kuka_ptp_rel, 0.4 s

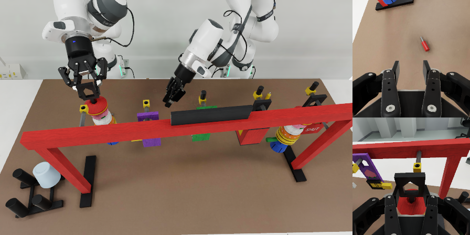R joints -6 -21 21 -134 54 175 -39, 611 -273 399, 86 24 -44, 21 -97 -11, 47. L joints -31 0 -20 -132 -28 174 -116, 478 -51 193, 43 -52 -73, -90 -21 -38, 41. Camera 1047 -42 876, -58 3 -81, 3 100 2

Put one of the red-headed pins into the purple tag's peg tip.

R: PTP_REL {A1 -3.04, A2 2.61, A3 2.57, A4 2.44, A5 -1.88, A6 0.54, A7 1.07}
R: GRIP(6.7)
L: PTP_REL {A1 2.17, A2 16.48, A3 -7.63, A4 7.14, A5 -11.68, A6 10.74, A7 -3.93}
L: GRIP(39.6)
